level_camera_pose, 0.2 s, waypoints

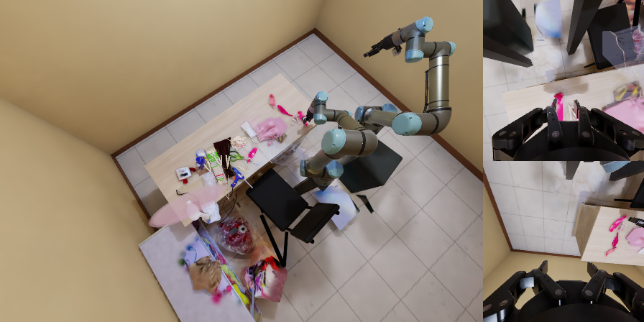R 818 1014 1056, -34 87 36, -72 0 -69, 87. L 502 1368 749, 0 100 -1, -90 -1 -44, 40. Camera 1449, 0 95 30, 100 0 0
R705753514466587536428500431087 L625842437500600499410499456040

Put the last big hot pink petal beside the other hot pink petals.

L615833432500600499407499463056
